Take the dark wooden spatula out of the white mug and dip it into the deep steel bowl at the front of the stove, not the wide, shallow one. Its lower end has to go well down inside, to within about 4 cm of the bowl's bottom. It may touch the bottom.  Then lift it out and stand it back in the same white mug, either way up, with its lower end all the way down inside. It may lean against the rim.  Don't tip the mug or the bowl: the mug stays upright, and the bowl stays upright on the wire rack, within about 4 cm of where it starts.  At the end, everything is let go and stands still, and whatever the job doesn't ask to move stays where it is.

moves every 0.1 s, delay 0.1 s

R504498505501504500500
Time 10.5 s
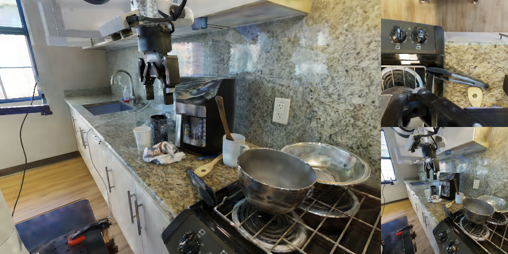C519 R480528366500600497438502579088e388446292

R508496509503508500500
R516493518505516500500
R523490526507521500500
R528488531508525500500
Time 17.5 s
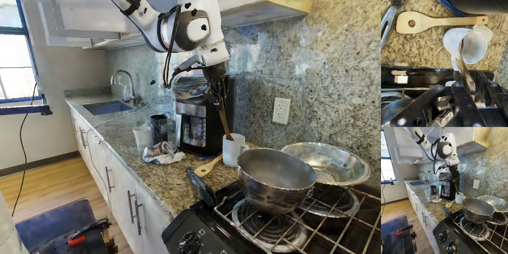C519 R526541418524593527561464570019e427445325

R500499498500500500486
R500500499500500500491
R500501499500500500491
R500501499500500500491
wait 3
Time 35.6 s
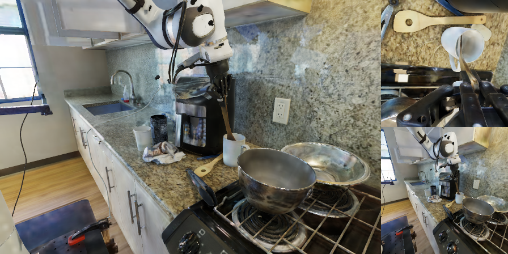C519 R528540420523594526561465571008e429446326

R492501493
R492501494
R492501494
R494500495
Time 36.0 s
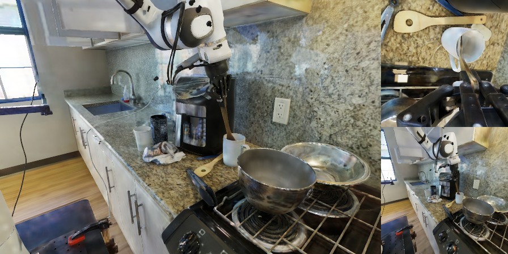C519 R527540419523594527561465571008e428446326

R496500496
R498500498
hold
hold
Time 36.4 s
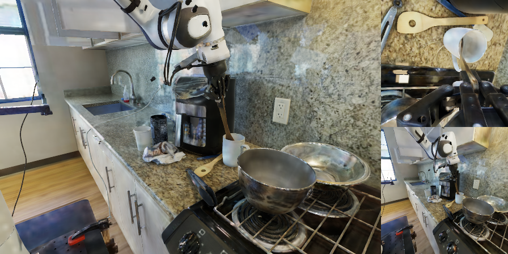C519 R526540418523594527561465571008e427445325

hold
hold
hold
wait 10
R501500501500500501535
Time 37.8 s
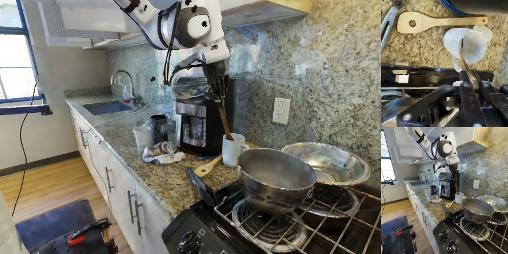C519 R526540418523594527561465571008e427445325

R501500501500500501535
R501500501500500501534
R502500501499500500524
R502499501499500500515
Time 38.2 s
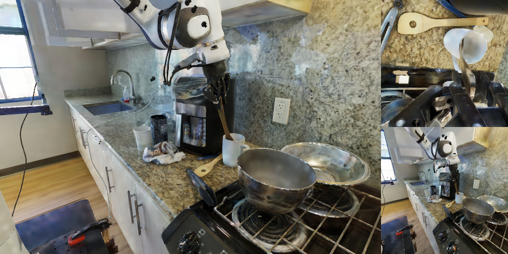C519 R526540418523594527561465571034e427445325

R502499501499500500505
R502499500
hold
hold
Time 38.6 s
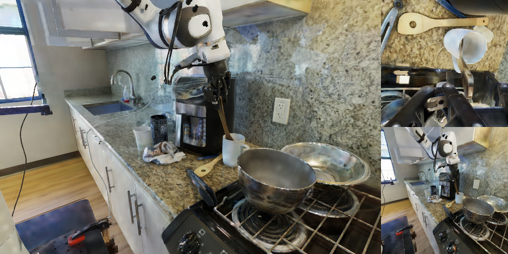C519 R526540419522594527561465571044e427445325

hold
hold
hold
hold
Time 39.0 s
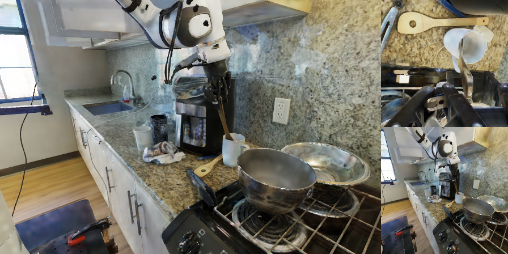C519 R526540418522594526561465571044e427445325

R498491497500501500516
R496482495500501500516
R491465490501501500512
R487450484
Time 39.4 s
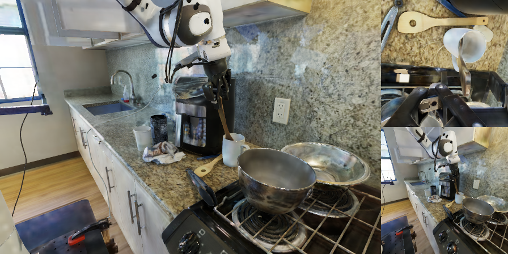C519 R526538418522594526561466572058e426445325

R484447482
R483449483
R485467488
R489483493
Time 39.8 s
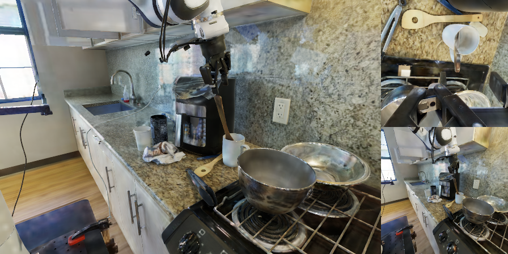C519 R524522414524594525561465571059e420443321

R492495496
R494501498
R495502498
R495502499
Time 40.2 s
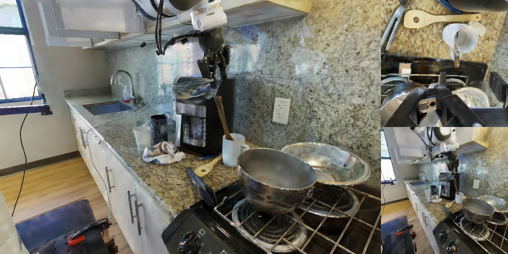C519 R523521413523594526562465571059e418442319

R495502498
R497501498
R498499498
R499498498
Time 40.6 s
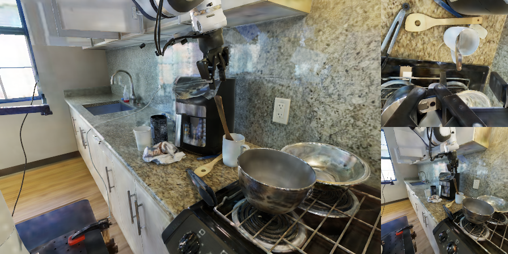C519 R522522414522594526562466571059e418442319

R499498499
hold
hold
hold
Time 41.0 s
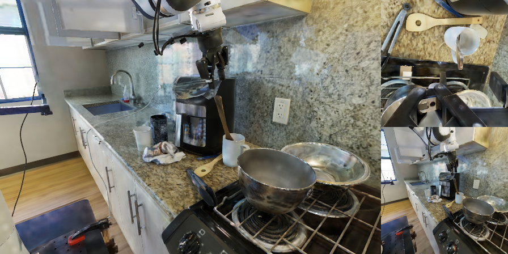C519 R521521413522594527562465571059e417442319

R502500501
R502500501
hold
hold
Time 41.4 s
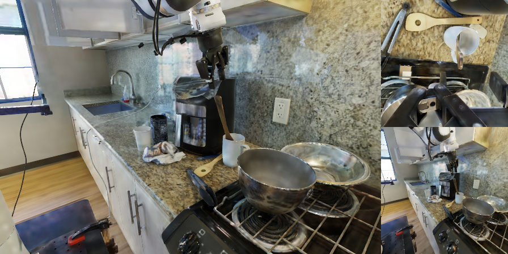C519 R522521413523594527562465571059e417442319

hold
hold
hold
hold
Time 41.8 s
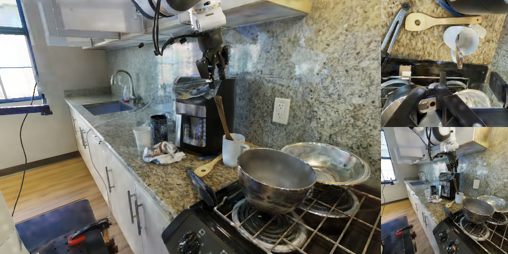C519 R522521413523594527561465571059e417442319

hold
hold
hold
hold
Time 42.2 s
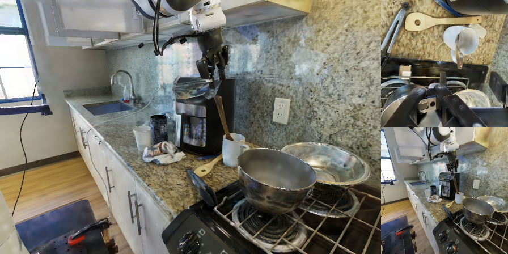C519 R522521413523594527561465571059e417442319

hold
hold
hold
hold
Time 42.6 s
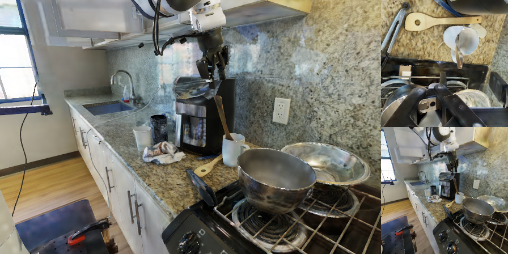C519 R522521413523594527561465571059e417442319

done
